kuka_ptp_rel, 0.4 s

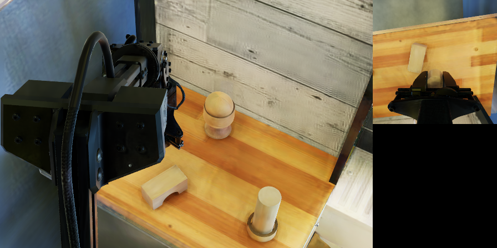R joints 28 28 8 1 52 33, 321 171 73, 1 0 -100, 11 99 1, 28. Camera -15 -104 681, 50 33 -80, 55 -84 0

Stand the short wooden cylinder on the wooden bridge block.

PTP_REL {A1 -1.77, A2 -3.43, A3 7.46, A4 0.07, A5 -3.63, A6 -10.82}
GRIP(0.0)
